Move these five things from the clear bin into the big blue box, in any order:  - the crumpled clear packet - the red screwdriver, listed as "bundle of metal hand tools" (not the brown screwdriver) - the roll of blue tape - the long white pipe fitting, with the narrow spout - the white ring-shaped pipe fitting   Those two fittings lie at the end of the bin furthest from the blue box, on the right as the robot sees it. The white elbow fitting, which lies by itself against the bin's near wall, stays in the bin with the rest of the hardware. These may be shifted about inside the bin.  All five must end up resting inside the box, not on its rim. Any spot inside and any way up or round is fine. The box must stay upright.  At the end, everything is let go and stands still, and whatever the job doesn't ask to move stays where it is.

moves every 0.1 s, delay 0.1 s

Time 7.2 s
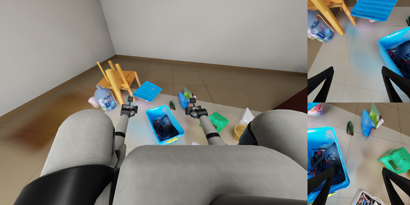C546 R588661384512568572598480502089e578605268 L444657384485565574598520502089e458605267

B518495516
B518495516
B518495515
B519495515
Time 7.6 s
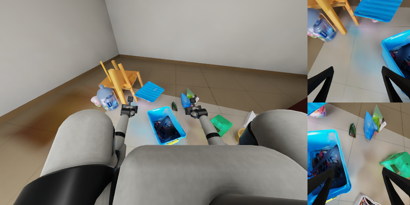C546 R587659386512568572598480502089e577604270 L443656386486565574598520501089e457603269

B519495515
B519495516
B519495516
B519495516
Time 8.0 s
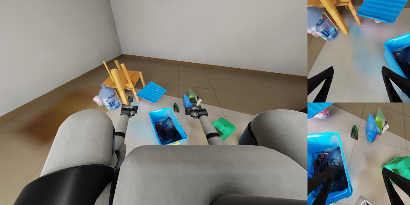C546 R590655385513568572598480501089e579599269 L447652388487565574598520500089e458599270

B519495516
B514496511
B509497506
hold
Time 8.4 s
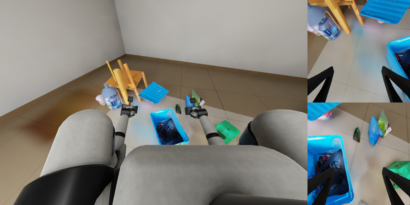C545 R585662386513568572598480502089e574607271 L441659388486565574598520501089e454606271

hold
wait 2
R503507496496498499500 L498515504501499499500
R505515493492495498500 L496529508502498499500
R508516491491495498500 L496532507501498499500
